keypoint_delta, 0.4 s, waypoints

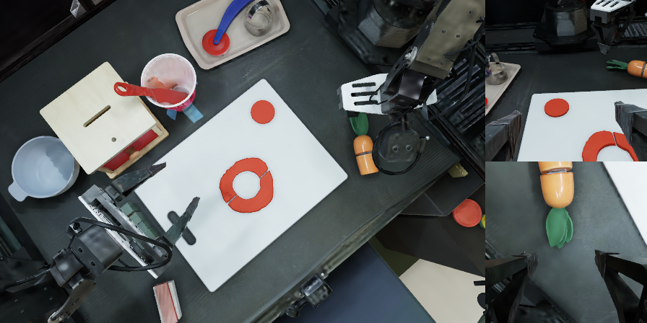R 236 619 188, 0 100 1, -100 0 -7, 57. L -95 493 31, 70 15 69, 70 5 -72, 62. Camera 693, 0 99 13, 100 0 0

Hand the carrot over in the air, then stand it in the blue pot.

R508505488503501505495501497 L500500500
